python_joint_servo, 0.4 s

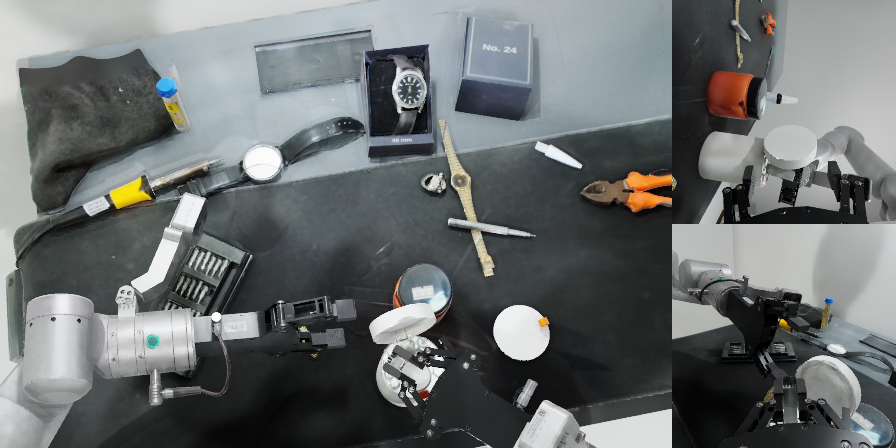R joints -2 69 -77 -126 8 -26 -34, 227 -39 117, 68 73 -4, 73 -67 12, 12. L joints -11 49 40 -102 -132 59 0, 275 15 117, -7 -99 -15, 13 -16 98, 70. Camera 137 41 817, 32 -6 -94, -19 -98 0
right.servo_j([-0.028, 1.196, -1.347, -2.206, 0.132, -0.455, -0.598])
right.gripper.move(0.012)
left.servo_j([-0.193, 0.847, 0.698, -1.772, -2.296, 1.031, 0.005])
left.gripper.move(0.070)

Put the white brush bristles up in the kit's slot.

right.servo_j([-0.047, 1.103, -1.356, -2.034, 0.047, -0.683, -0.638])
right.gripper.move(0.000)
